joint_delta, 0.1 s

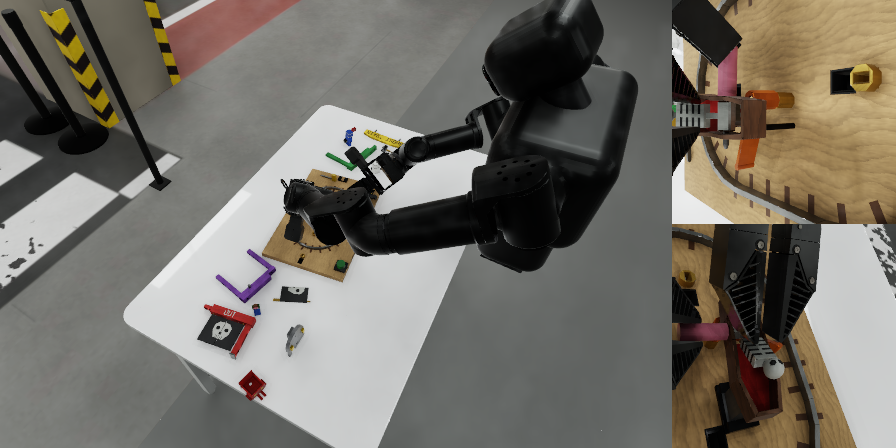R joints -23 -29 48 -87 -81 23 -25, 506 -13 64, 60 46 -65, 11 -86 -50, 12. L joints -65 19 -95 -50 -136 -8 37, 551 -19 88, 14 -68 -72, 98 18 3, 15. Camera 49 745 1082, 31 -55 -78, -87 -50 0

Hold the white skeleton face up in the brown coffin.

R498500500501499501500514 L501500500500501501501485
